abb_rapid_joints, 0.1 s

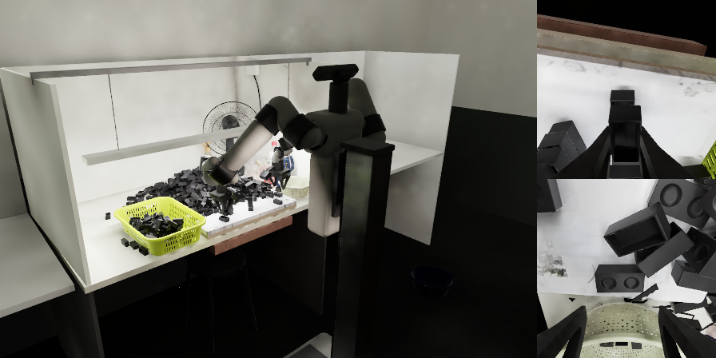R joints -55 29 -70 -63 -16 21 -61, 521 -229 49, 2 -11 -99, 99 10 1, 57. L joints -29 33 -35 -86 -58 -53 -76, 453 142 47, 0 1 -100, -17 98 0, 21. Camera -848 990 753, 72 -60 -34, -64 -77 0
T_ROB_R: MoveAbsJ [-54.7,28.8,-69.7,-62.5,-15.6,21.1,-61.5], vmax, fine, tool0;
T_ROB_R: g_MoveTo 57.2;
T_ROB_L: MoveAbsJ [-29.5,33.1,-35.4,-86.1,-57.7,-53.1,-76.1], vmax, fine, tool0;
T_ROB_L: g_MoveTo 20.9;

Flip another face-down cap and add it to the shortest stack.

T_ROB_R: MoveAbsJ [-54.7,28.8,-69.6,-62.5,-15.6,21.0,-61.4], vmax, fine, tool0;
T_ROB_R: g_MoveTo 58.5;
T_ROB_L: g_MoveTo 15.4;
